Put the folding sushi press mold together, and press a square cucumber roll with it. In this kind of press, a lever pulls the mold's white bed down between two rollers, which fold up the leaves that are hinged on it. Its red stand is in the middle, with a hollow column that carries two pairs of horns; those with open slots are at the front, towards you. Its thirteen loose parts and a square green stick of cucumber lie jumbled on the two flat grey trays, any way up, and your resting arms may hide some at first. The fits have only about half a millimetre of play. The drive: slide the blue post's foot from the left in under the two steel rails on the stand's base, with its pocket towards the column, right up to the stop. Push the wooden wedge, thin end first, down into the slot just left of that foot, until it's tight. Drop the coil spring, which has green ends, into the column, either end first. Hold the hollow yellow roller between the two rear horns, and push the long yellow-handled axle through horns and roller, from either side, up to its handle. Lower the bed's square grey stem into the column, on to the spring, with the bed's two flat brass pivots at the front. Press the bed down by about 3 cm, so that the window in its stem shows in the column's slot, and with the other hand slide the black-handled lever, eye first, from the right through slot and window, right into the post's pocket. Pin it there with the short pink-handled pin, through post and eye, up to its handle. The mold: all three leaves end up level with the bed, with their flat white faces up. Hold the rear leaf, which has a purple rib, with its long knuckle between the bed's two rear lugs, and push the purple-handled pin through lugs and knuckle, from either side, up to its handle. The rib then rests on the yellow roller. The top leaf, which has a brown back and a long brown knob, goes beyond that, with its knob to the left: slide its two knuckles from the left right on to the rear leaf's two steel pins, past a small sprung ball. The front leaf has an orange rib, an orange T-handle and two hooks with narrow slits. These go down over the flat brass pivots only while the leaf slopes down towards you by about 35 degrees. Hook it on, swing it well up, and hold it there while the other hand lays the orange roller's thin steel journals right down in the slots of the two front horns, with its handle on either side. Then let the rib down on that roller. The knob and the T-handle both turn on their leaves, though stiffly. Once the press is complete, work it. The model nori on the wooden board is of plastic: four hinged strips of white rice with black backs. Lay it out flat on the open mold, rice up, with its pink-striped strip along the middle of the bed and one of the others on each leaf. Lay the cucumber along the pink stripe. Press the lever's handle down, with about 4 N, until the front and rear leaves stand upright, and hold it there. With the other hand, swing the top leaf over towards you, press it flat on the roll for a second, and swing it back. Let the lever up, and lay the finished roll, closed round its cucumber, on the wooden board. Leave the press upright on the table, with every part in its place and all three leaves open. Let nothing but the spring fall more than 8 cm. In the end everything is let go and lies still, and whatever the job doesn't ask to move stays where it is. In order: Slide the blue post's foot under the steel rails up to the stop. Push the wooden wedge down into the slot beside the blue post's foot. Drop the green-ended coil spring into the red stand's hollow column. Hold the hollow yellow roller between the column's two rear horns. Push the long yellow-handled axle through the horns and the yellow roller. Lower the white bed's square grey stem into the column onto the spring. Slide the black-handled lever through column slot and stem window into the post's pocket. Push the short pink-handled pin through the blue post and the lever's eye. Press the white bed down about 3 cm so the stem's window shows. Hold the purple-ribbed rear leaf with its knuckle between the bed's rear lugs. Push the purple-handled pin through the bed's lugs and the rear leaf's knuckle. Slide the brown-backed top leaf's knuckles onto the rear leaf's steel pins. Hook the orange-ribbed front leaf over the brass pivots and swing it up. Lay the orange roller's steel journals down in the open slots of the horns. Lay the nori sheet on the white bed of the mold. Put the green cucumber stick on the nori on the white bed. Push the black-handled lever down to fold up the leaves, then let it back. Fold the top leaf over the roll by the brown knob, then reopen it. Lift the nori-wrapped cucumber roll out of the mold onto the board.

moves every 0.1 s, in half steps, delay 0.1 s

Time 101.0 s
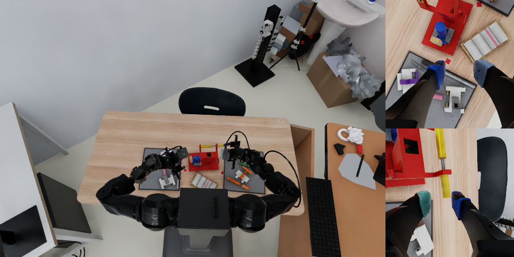C562 R537766363447565554510442581023e589717291 L484762341555580524540499408035e419711290

R491486487489508505500 L456528482496502505500
R490484482482512510500 L451530478499504506500
R488476482482512512500 L432542471495502511500
R492486488489506505500e508484502 L459526482496502505500
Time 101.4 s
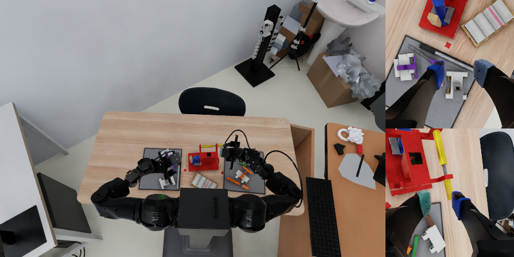C562 R535763360447568551520451585023e589716291 L475767337553582521538500408035e417707285

R491486487489506505500e508482504 L459526482497502507500
R491480487486510507500 L451530478499504506500
R488474486484512509500 L434540470497504509500
R492482491490506507500 L456526482496502505500
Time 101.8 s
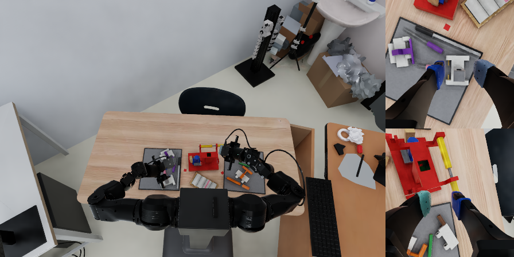C562 R534760357447571546528463589023e591714291 L465773333550584520536501407035e416703282

R491476494488510508500 L471532486496500505500
R492476488482514510500 L478542489
R488474489487512509500 L480544485497502502500
R491476487484512509500 L490524492
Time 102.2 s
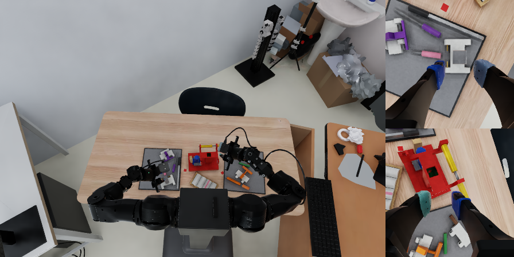C562 R532756355446573542537475590023e591713291 L459779330548586518535500406035e415703282

R490474485481512511500e507484503 L496508498
R490474490485512510500e507484503
R495488493492506503500 L501502497
R494492492492504503500 L501502497
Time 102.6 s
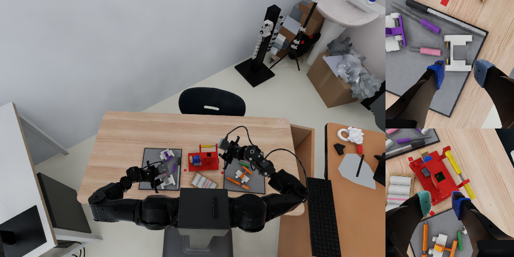C562 R530752353445574539546488588023e592711291 L458781330547586518535500406035e416704282

R493490490491508504500 L501502497
R493486490492508506500
R493486490490506507500
R495486493490508507500
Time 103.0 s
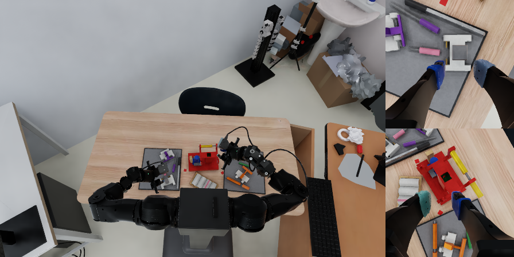C562 R529751351444575536550496587023e592711291 L458781330547586518535500406035e416704282

R497486495493506505500
R498492497
R500496500
R500496500
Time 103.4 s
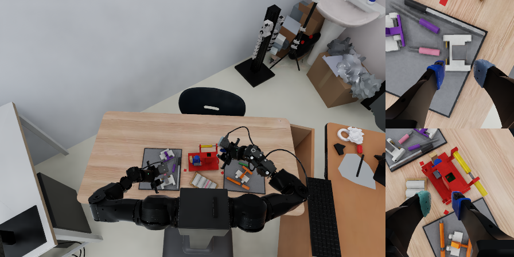C562 R529749350443575534553501585023e592710291 L458781330547586517535500406035e416704282

hold
hold
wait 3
L508518504
L516534509499500503500
